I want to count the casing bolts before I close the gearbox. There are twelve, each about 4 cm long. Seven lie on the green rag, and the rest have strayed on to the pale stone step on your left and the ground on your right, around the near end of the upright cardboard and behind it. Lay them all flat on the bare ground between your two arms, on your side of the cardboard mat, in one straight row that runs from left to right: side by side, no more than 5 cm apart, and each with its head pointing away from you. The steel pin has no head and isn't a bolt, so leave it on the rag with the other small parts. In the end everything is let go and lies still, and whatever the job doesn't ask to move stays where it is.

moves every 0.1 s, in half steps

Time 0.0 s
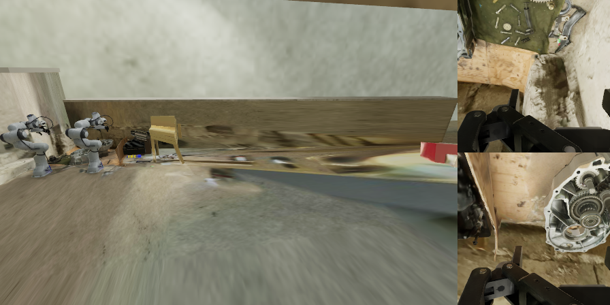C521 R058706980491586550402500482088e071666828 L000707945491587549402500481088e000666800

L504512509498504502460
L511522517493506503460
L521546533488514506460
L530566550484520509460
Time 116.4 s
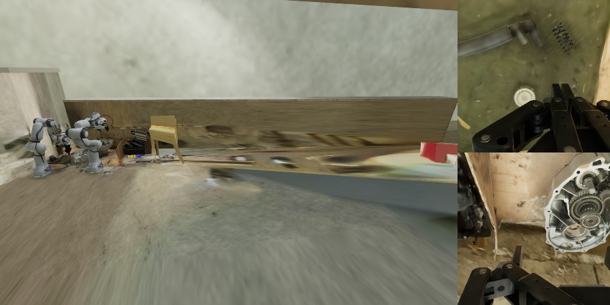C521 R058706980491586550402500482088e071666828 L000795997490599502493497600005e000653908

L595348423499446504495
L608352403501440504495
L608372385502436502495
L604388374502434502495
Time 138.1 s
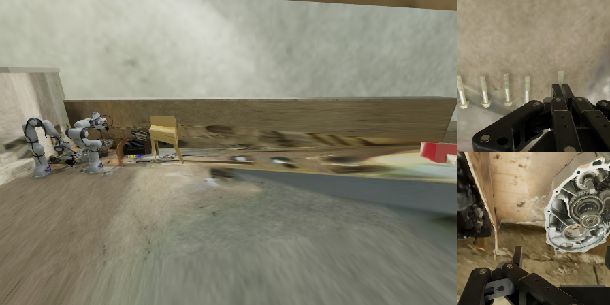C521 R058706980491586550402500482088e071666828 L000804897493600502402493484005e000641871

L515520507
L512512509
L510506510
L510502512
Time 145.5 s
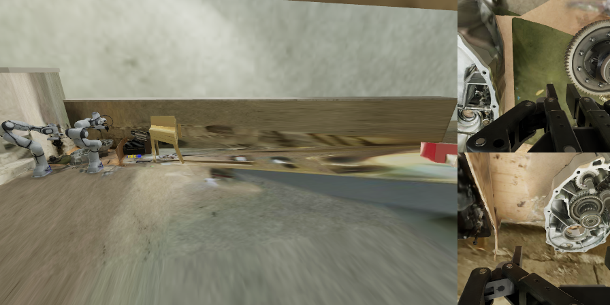C521 R058706980491586550402500482088e071666828 L000756943500600500402500481017e000656837

L418512500498502500500e441556481
L444506502e454544484
L464498506e468532489
L477494509505502503500
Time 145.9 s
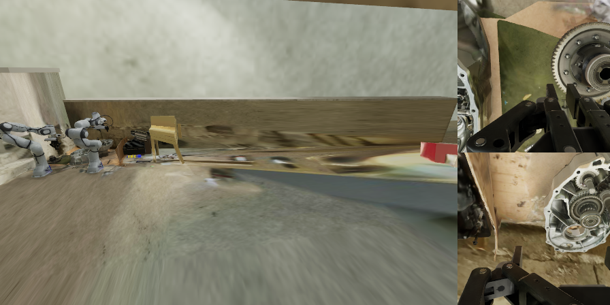C521 R058706980491586550402500482088e071666828 L000758942502600497402502481017e000661836

L483490511505502505500
L483490511505502505500
L481490510505502505500
L481490510505502505500
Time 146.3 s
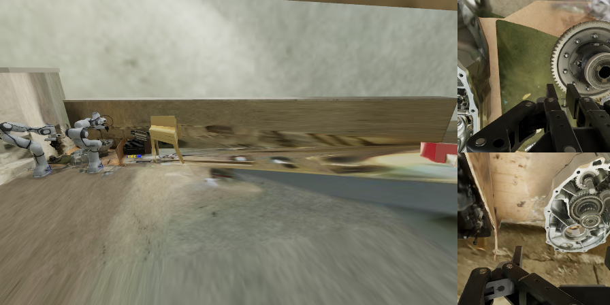C521 R058706980491586550402500482088e071666828 L000758943501600498402501482017e000661836

L484492507505500503500
L493494505
hold
hold
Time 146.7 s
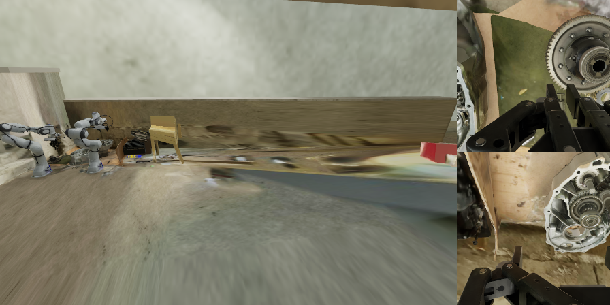C521 R058706980491586550402500482088e071666828 L000757944500600500402500482017e000663835

hold
L502504498
L502504498
L500504498
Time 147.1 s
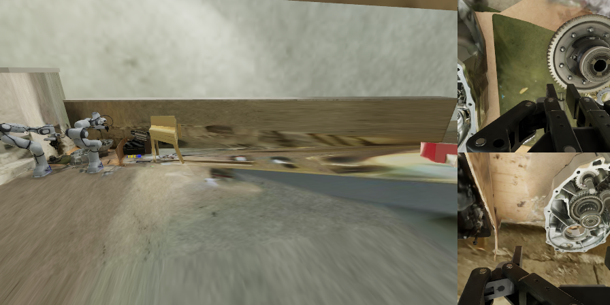C521 R058706980491586550402500482088e071666828 L000756944501600500402501482017e000664835

L500504498
L498504498
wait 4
R506502501e496498501
R526504504497502495500e480490506
R558510507492504490500e458476515
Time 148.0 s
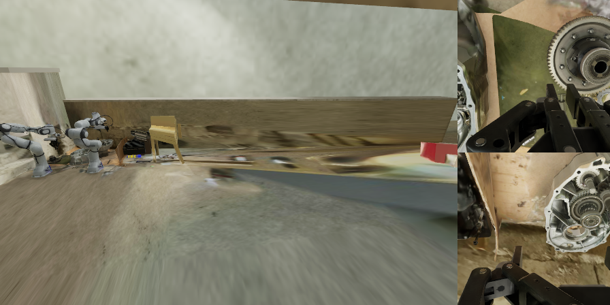C521 R059706980492586550401501483088e069666829 L000757943501600500402501482017e000664835

R596516509487504483500e430460529
R635524510481506477500e407442551
R667528507473506473500e391426576
R689530497467506474500e387414602
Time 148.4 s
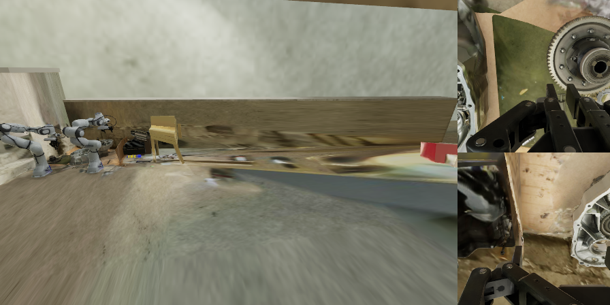C521 R077710979502589545402510485088e058662832 L000757943501600500402501481017e000664835

R704534485460506477500e391406629
R714538468457506482500e407406651
R716544450455504490500e428408666
R712548433455502498500e455416674
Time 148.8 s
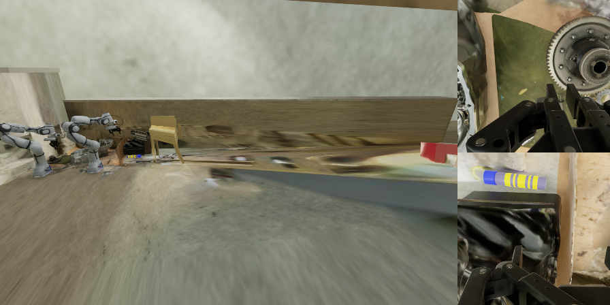C521 R109716971514595527403518486088e043651848 L000757943501600500402500481017e000664835

R701552416458500505500e483426675
R686552402462500512500e510436666
R667552394467498517500e534446651
R645550393473498521500e550458632
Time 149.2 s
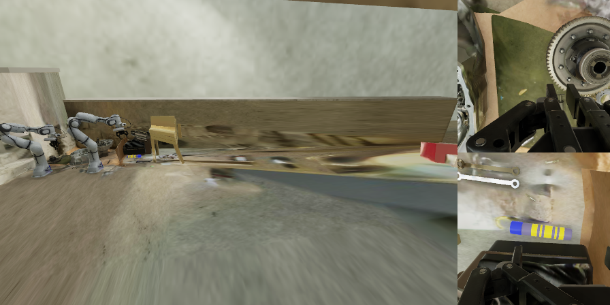C521 R137725954511599509402513484088e041643869 L000757943500600500402500481017e000664835

R621544398479498522500e559466612
R595538413483498521500e561476592
R570528434490496518500e556482570
R546518461495496515500e544488549
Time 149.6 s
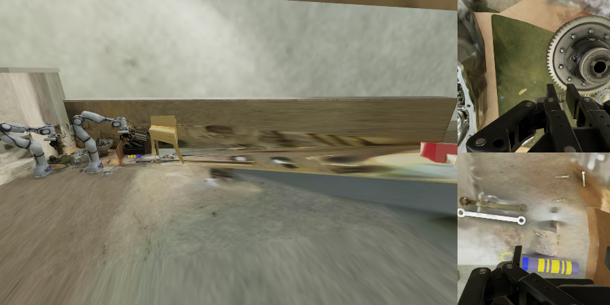C521 R152732938504600501402504483088e047640881 L000757943500600500402500481017e000663835

R523506487497498512500e530494529
R510498502498498508500
R502494511501498506500
R502492511
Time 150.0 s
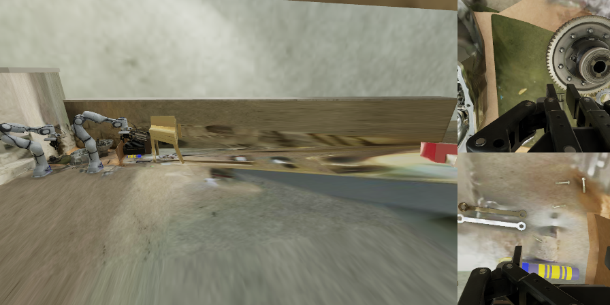C521 R154733936502600500402502482088e049639883 L000757944500600500402500481017e000663835

R502494509
R503494507
R503496507
R505500505
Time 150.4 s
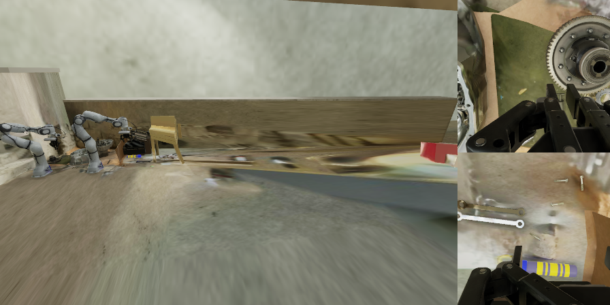C521 R154732937500600500402500482088e050639883 L000757944500600500402500481017e000663835

R503502503
R504502501
hold
hold
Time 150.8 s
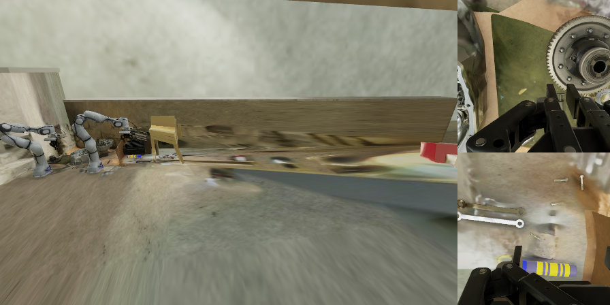C521 R155732938499600500402499482088e051639884 L000757944500600500402500481017e000663835

hold
hold
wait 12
R496514501500500500460
R493530503500500502460
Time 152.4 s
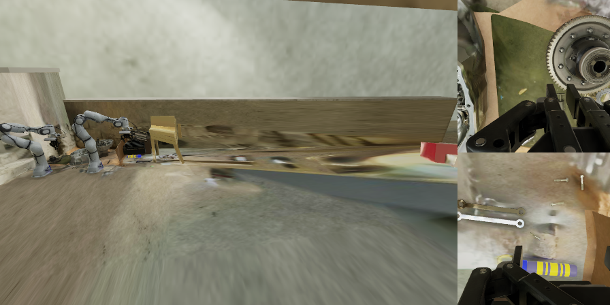C521 R155732938499600500402499482079e051639884 L000757944500600500402500481017e000663835

R488564506501498504460
R486596509501498506460
R484636509503496507473
R482668508502494509479
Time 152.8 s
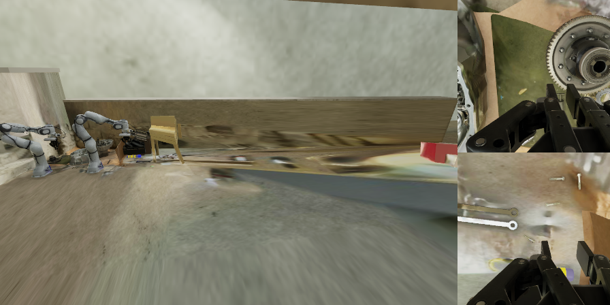C521 R151743937496600501402497481031e053639885 L000757944500600500402500481017e000663835

R474686498504492509493
R465690490506490510500
R448680474506488508500
R437668459507486506500
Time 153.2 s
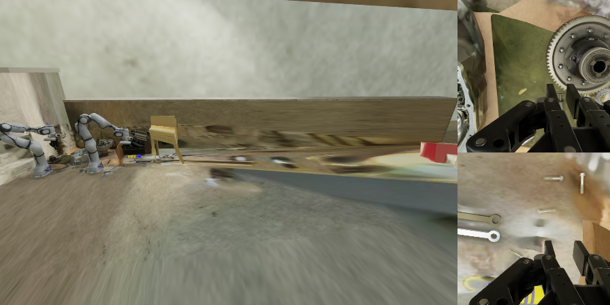C521 R146768935491600503403492476027e061638889 L000757944500600500402500481017e000663835

R430642447507486504500
R425620442508488502500
R433592442506490499500
R440572446505492497500
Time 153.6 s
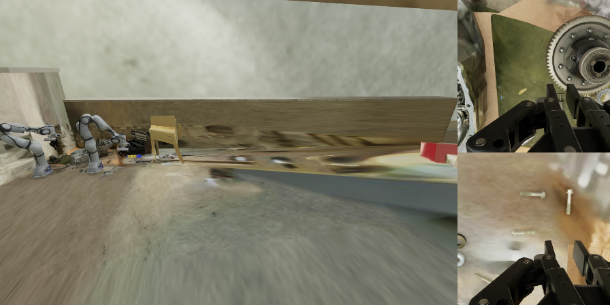C521 R136785926488599506405491470027e065638890 L000757944500600500402500481017e000663835

R456558459503494495500
R468550470503496497500
R481540483
R490534492
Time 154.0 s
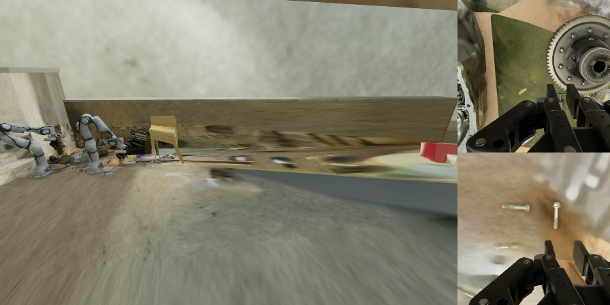C521 R131790921489599508406492468027e066638890 L000757944500600500402500481017e000663835

R495528497
R496524499
R496522499
R496520499
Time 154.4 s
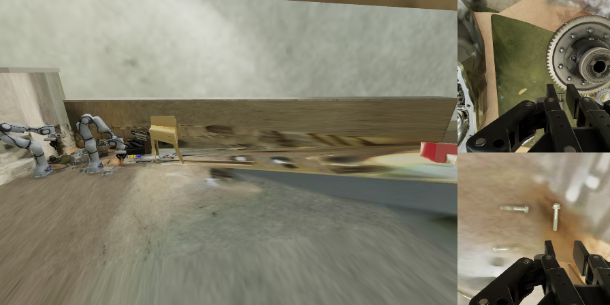C521 R131791921489599508406492468027e067639890 L000757944500600500402500481017e000663835

R498518500
R496516499
R497512497
R498508500
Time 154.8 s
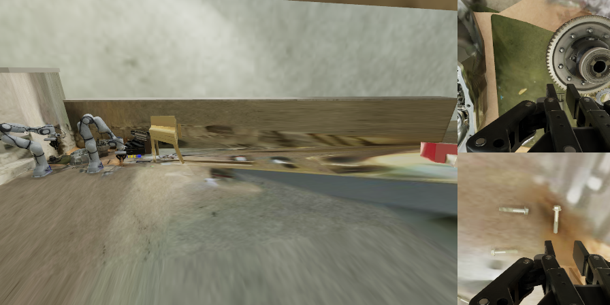C521 R130793921490599507406493468027e069639891 L000757944500600500402500481017e000663835

hold
hold
R502496500
R502496500
R502496500
R502496500
R502496500
R502496500
R502496500
R502496500
R502496500
R502496500
R502496500
R502496500
R500496500
R500496500
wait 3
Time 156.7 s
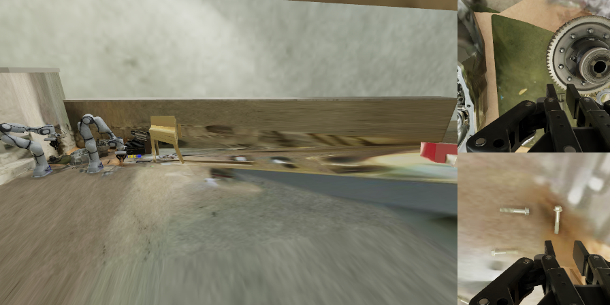C521 R131794921490599507406493468027e070639891 L000757943500600500402500481017e000663835

hold
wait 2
R497500497
R496518491
R495534485
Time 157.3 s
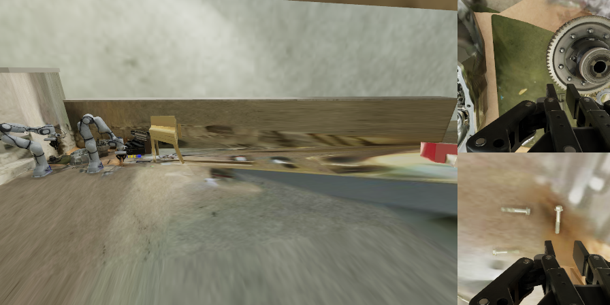C521 R131793921490599508406493468027e070639891 L000757943500600500402500481017e000663835

R496548481
R497558477
R499556479
R499554485
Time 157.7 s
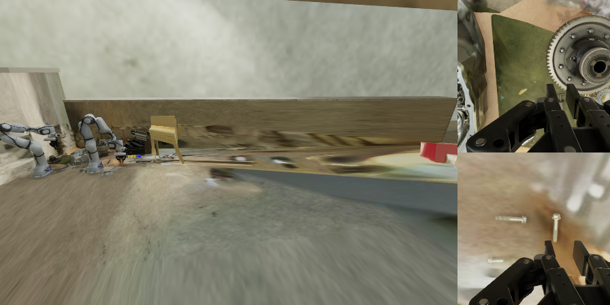C521 R130797919490599510406494468027e073639893 L000757943500600500402500481017e000663835

R499550494
R500544498
R502538500
R503534503
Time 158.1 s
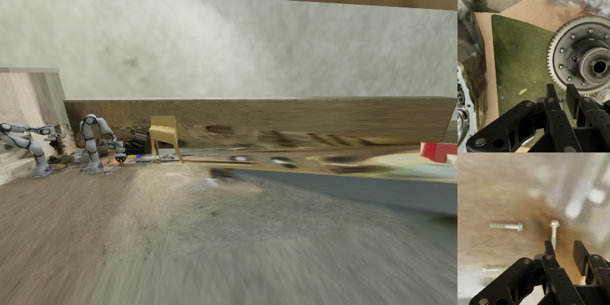C521 R129800918490599509405493468027e076640895 L000757943500600500402500481017e000663835

R505530503
R507528504
R507528504
R507528504
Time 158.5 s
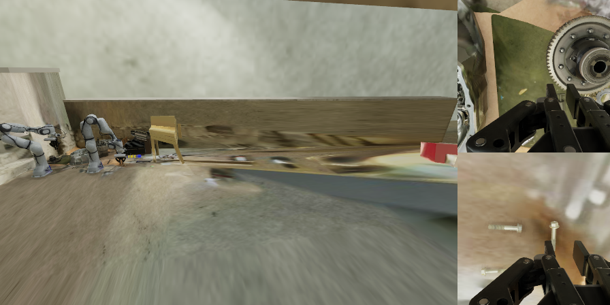C521 R129801918490599510405493468027e077640896 L000757943500600500402500481017e000663835

R507528506
R507528506
R507528506
R507528504
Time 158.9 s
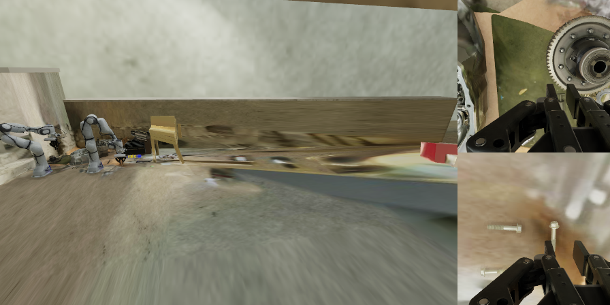C521 R129802918490599510405494468027e078641896 L000757943500600500402500481017e000663835

R507530504
R503530503
R502528500
R502526500
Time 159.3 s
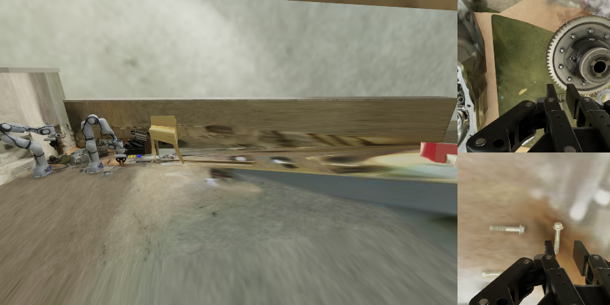C521 R130803918490599509406494468027e080641898 L000757943500600500402500481017e000663835

R502524500
R502524500
R500524500
R500524500
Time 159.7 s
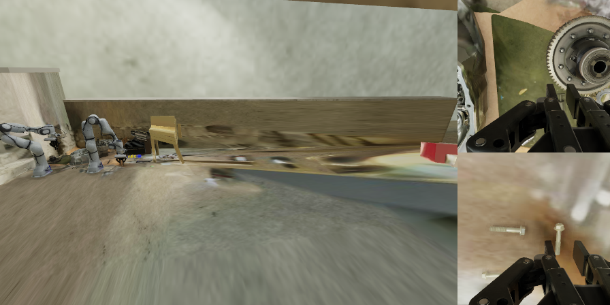C521 R130804918490599509406494468027e081642899 L000757943500600500402500481017e000663835

R500526500
R500526500
R500526500
R500524498
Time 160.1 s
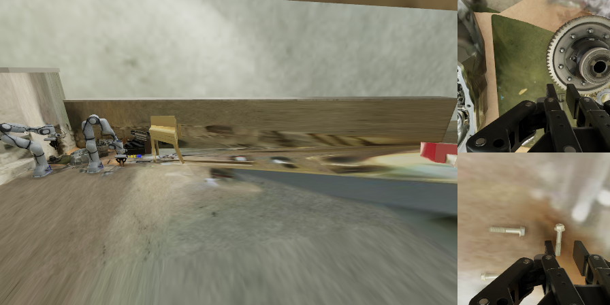C521 R130805919490599509406494468027e082642899 L000757943500600500402500481017e000663835

R500522498
R502520498
R502518498
R500516498
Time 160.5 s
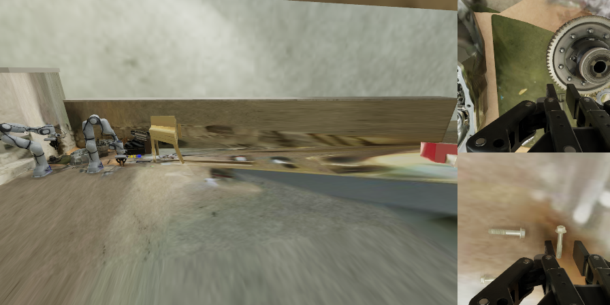C521 R130806919490599508406493468027e083642900 L000757943500600500402500481017e000663835

R500514500
R500508500
hold
R500500500
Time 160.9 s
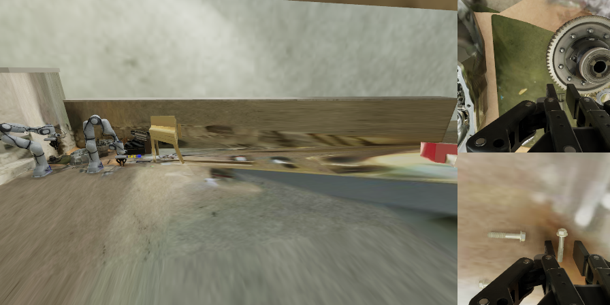C521 R130807918490599507406493468027e085643902 L000757943500600500402500481017e000663835

hold
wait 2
R498500500500500500473
R498500500500500500473
R498500500500500500474
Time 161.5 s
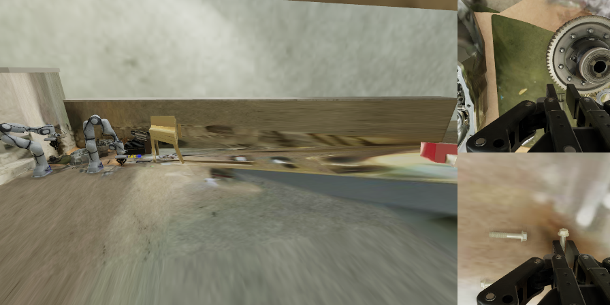C521 R130807919490599507406493468008e085643902 L000757943500600500402500481017e000663835

R496500499500500500490
R498500500500500500495
R498500500500500500495
R498500500500500500495
hold
R498484500
R498468498
R500436502
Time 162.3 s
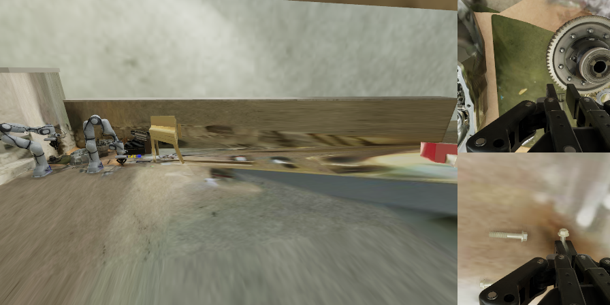C521 R130807918490599506406493467005e084643901 L000757943500600500402500481017e000663835

R501404504500498500495
R500360527503488497495
R499326543504478493495
R491308551503470488495
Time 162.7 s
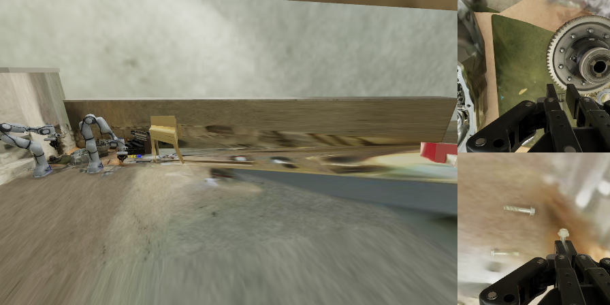C521 R132793924489599505410492458005e071640893 L000757943500600500402500481017e000663835

R484304554501464486495
R473308549500458484495
R465316545498454483495
R452328542496448483495
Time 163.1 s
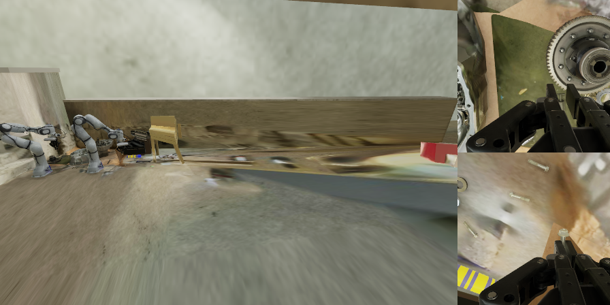C521 R129768935493600504421497439005e048640880 L000757943500600500402500481017e000663835

R442338540493440484495
R427364535493436484495
R416384528493434484495
R403418521491434486495
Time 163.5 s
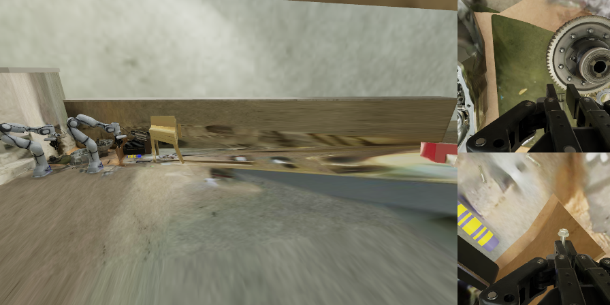C521 R117750945497600502445500416005e035645868 L000757943500600500402500481017e000663835

R395442513491434486495
R384468507491434486495
R377490501490434488495
R368512493490434490495
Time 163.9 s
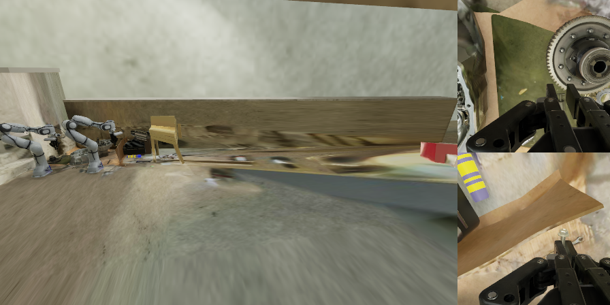C521 R099746951501600497478497402005e033649858 L000757943500600500402500481017e000663835

R365526488492434490495
R360536485493434494495
R361542481493434494495
R360548475493436496495
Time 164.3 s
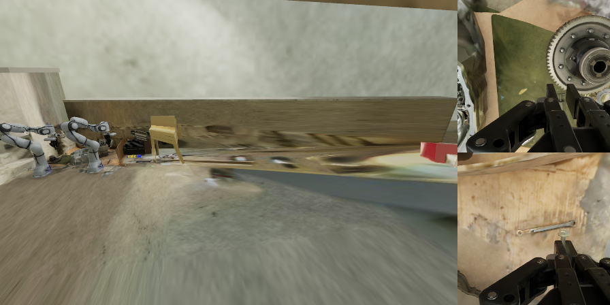C521 R076752953504600492514492401005e037652849 L000757943500600500402500481017e000663835

R363552471493436496495
R364552467494436499495
R368554466496436499495
R370552458496436501495
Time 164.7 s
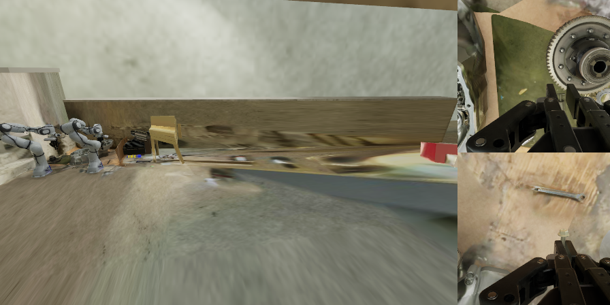C521 R052760949506599489547488413005e046652845 L000757943500600500402500481017e000663835

R369552452493436503495
R369548444493438503495
R368544438491440504495
R372540430491442504495
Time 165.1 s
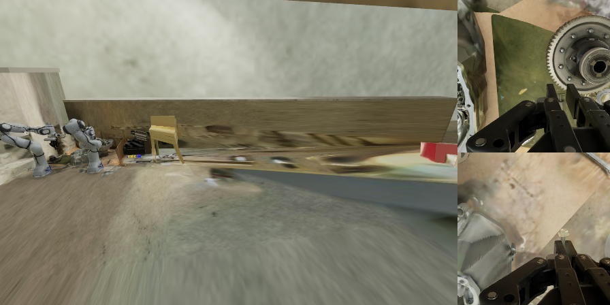C521 R030767941507599488574487434005e056651845 L000757943500600500402500481017e000663835

R373538426492442506495
R374538422492444506495
R374536422492446506495
R372540422492448506495e490464574
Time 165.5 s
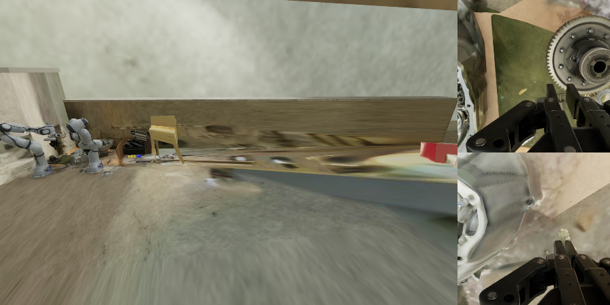C521 R010773928507599487591489459005e062647851 L000757943500600500402500481017e000663835

R370546423492448506495e466460587
R369556425492450506495
R372562424492452506495
R372570420492454508495
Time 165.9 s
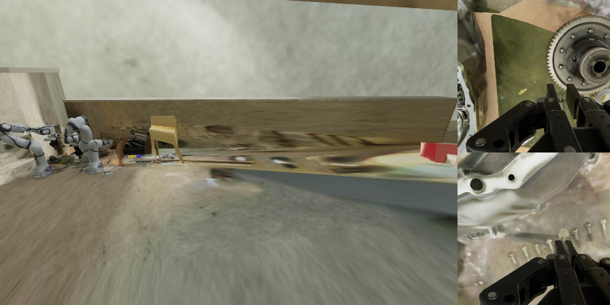C521 R000781916507599489599492486005e057643863 L000757943500600500402500481017e000663835

R373574416492454508495
R387572417494458509495
R403566423496462509495
R424560436498472508495
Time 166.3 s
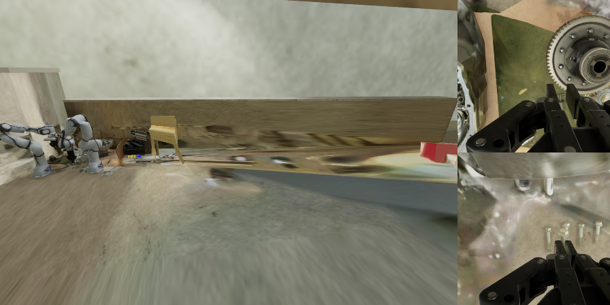C521 R000791902504599490599497510005e044640882 L000757943500600500402500481017e000663835

R440554450499480506495
R460550468499488504495
R473548482498494502495
R486540497
